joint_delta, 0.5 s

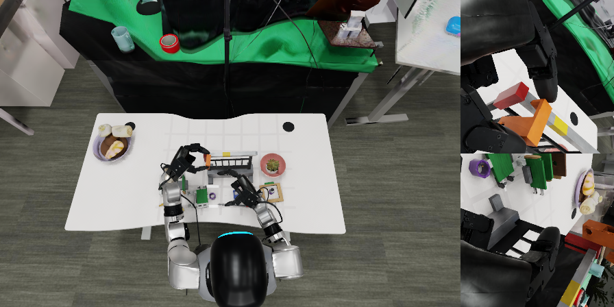R joints -5 -9 19 -2 -7 4 6, 278 27 161, -8 97 -22, 95 15 29, 103, tips -12 26 125, -9 147 124, -44 50 62. L joints -33 16 9 6 14 23 -38, 365 75 253, -10 -93 -34, -94 20 -27, 42, tips -16 -61 127, -16 -114 126, -52 -47 58. Camera 1 3 1077, 42 -2 -91, -8 -100 -2

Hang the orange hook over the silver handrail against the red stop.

L470465521541484542529486i500500500
